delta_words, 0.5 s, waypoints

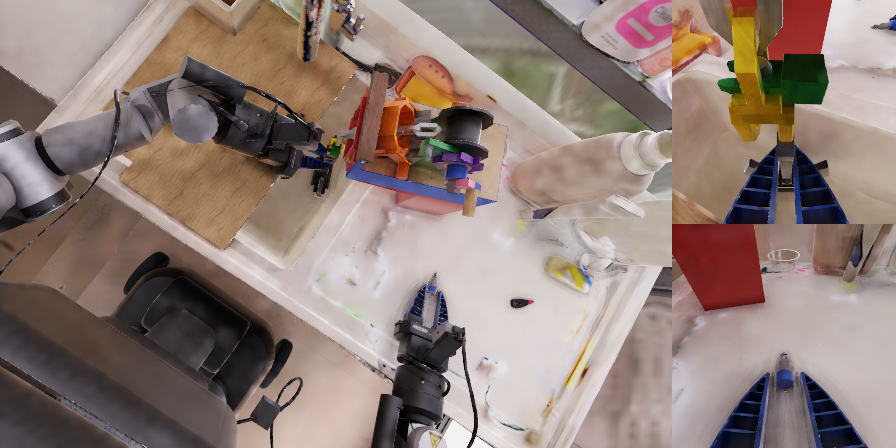R 312 740 -81, 35 45 82, 92 1 -40, 31. L 94 743 190, 84 51 -16, -18 -2 -98, 12. Camera 743, 15 98 8, 99 -15 0

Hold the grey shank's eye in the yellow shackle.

R left 1 down 4 tipaway 0 close 5 L right 5 up 3 away 9 tipaway 0 close 12
